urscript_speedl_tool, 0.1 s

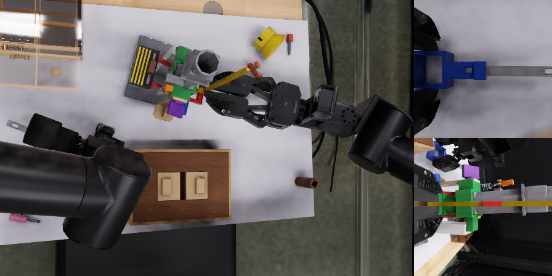R 231 689 119, -95 23 22, 22 1 97, 6. L 15 839 -3, -10 99 3, 36 1 93, 50. Camera 876, 30 95 4, 95 -30 0

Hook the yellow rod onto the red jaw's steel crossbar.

speedl(in_tool([0.001, -0.001, 0.005, 0.00, 0.00, 0.00]), a=5) # right
rq_move(255) # right
speedl(in_tool([0.000, 0.000, 0.000, 0.00, 0.00, 0.00]), a=5) # left
rq_move(231) # left
